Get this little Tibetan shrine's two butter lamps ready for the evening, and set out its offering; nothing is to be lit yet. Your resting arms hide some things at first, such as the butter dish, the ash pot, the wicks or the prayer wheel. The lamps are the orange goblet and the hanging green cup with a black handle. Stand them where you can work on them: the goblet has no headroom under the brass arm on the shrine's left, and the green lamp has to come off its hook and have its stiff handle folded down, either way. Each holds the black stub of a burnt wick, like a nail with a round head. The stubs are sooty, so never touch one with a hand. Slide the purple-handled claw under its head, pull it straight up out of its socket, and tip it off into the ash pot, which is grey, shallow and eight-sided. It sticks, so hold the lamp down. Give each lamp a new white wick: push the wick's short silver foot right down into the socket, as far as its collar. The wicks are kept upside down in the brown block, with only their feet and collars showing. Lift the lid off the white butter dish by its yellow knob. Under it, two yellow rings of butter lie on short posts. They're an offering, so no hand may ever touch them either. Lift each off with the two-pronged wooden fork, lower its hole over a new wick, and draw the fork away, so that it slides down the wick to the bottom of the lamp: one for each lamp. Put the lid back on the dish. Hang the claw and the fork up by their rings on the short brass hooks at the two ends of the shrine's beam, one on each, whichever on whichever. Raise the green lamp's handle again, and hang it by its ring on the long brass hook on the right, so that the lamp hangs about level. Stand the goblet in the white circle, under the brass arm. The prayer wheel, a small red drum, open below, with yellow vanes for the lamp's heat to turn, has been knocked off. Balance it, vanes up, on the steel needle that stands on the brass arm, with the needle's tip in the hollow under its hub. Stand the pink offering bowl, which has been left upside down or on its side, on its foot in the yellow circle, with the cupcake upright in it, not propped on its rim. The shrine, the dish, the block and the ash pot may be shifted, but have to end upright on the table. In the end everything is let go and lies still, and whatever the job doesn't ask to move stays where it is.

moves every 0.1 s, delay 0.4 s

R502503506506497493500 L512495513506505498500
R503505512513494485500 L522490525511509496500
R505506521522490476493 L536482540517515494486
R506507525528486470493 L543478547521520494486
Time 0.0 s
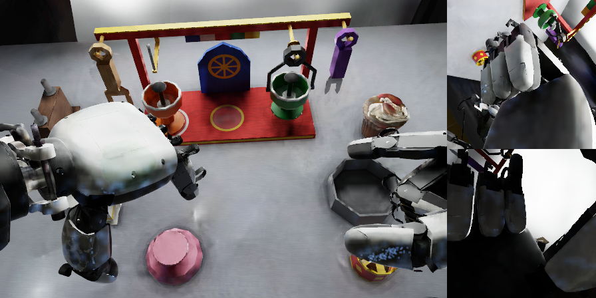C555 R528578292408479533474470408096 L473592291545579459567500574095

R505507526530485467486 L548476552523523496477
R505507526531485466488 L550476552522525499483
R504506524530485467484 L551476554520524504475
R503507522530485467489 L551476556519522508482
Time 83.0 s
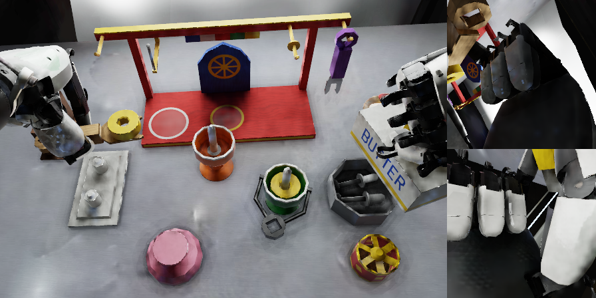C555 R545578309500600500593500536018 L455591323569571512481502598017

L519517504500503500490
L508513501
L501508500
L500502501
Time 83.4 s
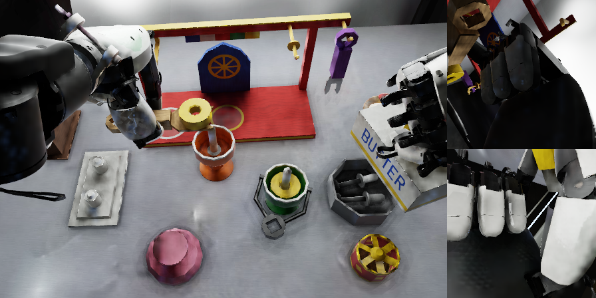C555 R545578309500600500593500536018 L475590325573568502496501600017

hold
hold
hold
hold
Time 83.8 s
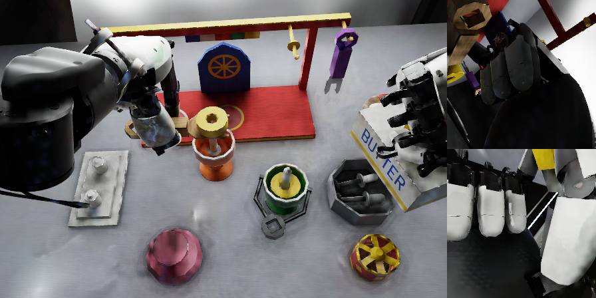C555 R545578309500600500593500536018 L477594325572569501497502600017

hold
hold
hold
hold
hold
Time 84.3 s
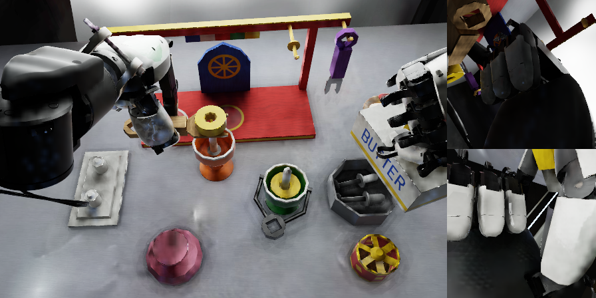C555 R545578309500600500593500536018 L477594326572569501496502600017

L500504501
L500508501
L500512500
L500514499
L500512499
L500511499
L499506499
L498503499
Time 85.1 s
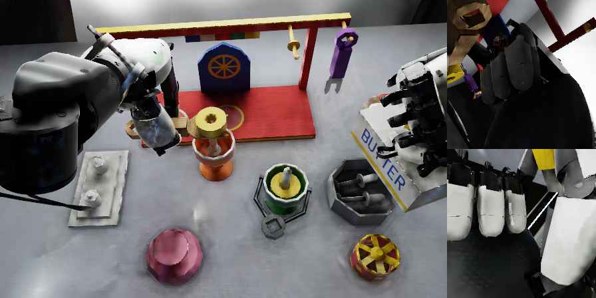C555 R545578309500600500593500536018 L476596326572569502496501600017

L493501500
L488500500
L481500500
L475500500
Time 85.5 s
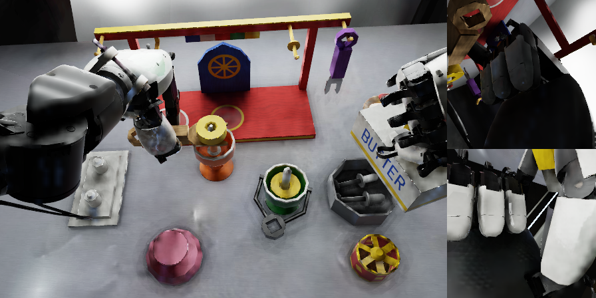C555 R545578309500600500593500536018 L476600326572569502496502600017

L473500500
L475500500
L483500501
L491499500
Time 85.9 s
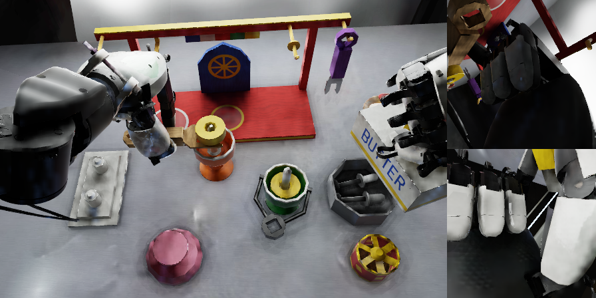C555 R545578309500600500593500536018 L472600326573568501497502600017

L497499500
hold
hold
hold
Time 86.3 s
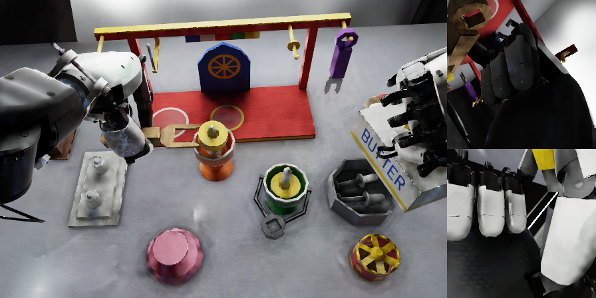C555 R545578309500600500593500536018 L466600326572569502496502600017

L495494499501500501490
L490489500502501502490
L489489501506505506490
L491491502510509509490
L492493502514515515490
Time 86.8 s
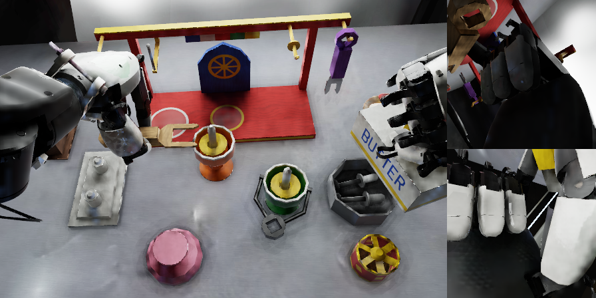C555 R545578309500600500593500536018 L466600326572569501497502600017

L490495502518519520490
L489496503519520522490
L487499503519519522490
L488500504520520522490
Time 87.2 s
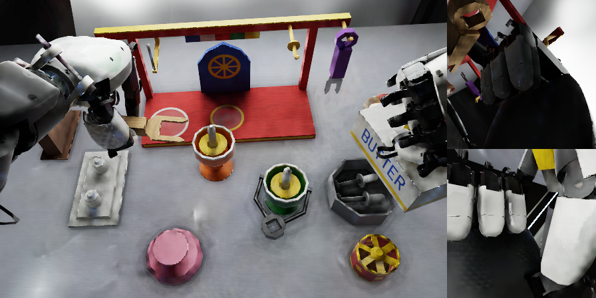C555 R545578309500600500593500536018 L462595328564577503508489599017

L487501505520520523490
L486501508521519523490
L486501509521519522490
L488502510521519522490
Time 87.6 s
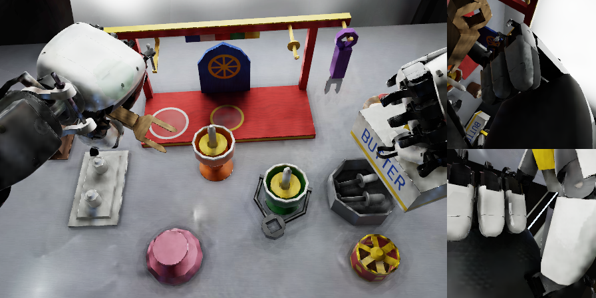C555 R545578309500600500593500536018 L459593330537592514548468582017

L489504510520520522490
L489504512521520522490
L488503514521520522490
L489503515519518520490
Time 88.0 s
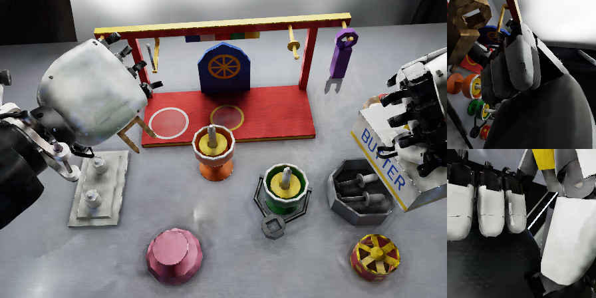C555 R545578309500600500593500536018 L455592333516593534576466556017

L490503516518516518490
L493503516512510512490
L496504516507505506490
L499503511503502502490
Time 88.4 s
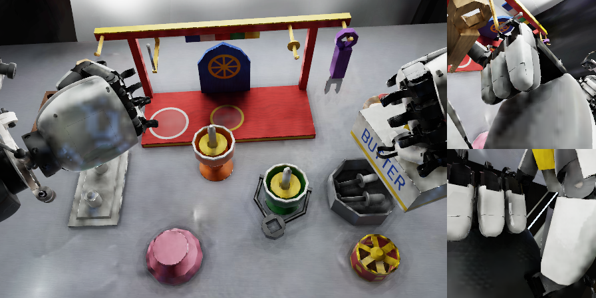C555 R545578309500600500593500536018 L452592337503582557596482521017

L501501505
L502500501
L502500500
L502500500
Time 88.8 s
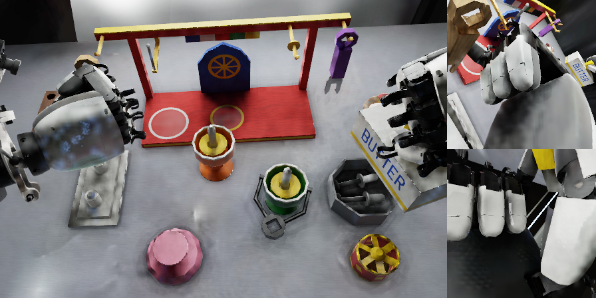C555 R545578309500600500593500536018 L449593342498573569600496506017

L502500500
hold
hold
hold
hold
